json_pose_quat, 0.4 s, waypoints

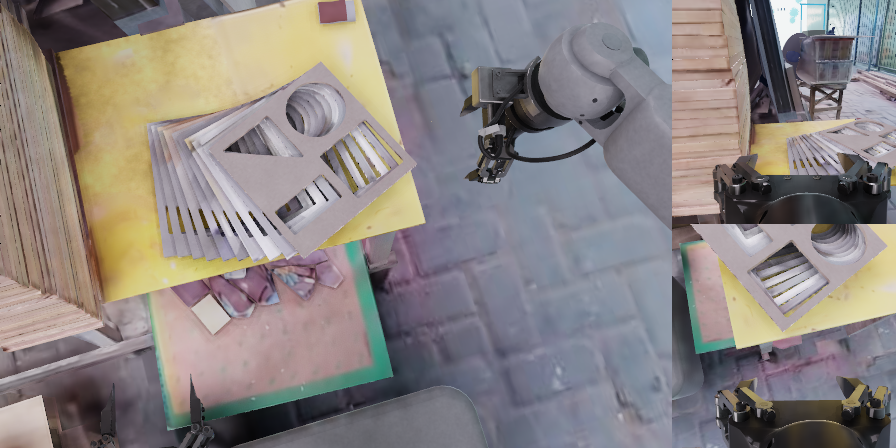R 501 -272 93, 14 26 -96, 96 -26 7, 88. L 299 195 187, 95 -16 -26, -17 -99 1, 88. Camera 171 10 1204, 24 -7 -97, -29 -96 0
{"right": {"position": [0.501, -0.272, 0.093], "rotation": [0.061, -0.781, -0.607, -0.135], "gripper": 0.088}, "left": {"position": [0.299, 0.195, 0.187], "rotation": [0.054, 0.791, -0.065, 0.606], "gripper": 0.088}}

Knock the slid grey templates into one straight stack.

{"right": {"position": [0.540, -0.263, 0.080], "rotation": [0.060, -0.739, -0.667, -0.075]}}
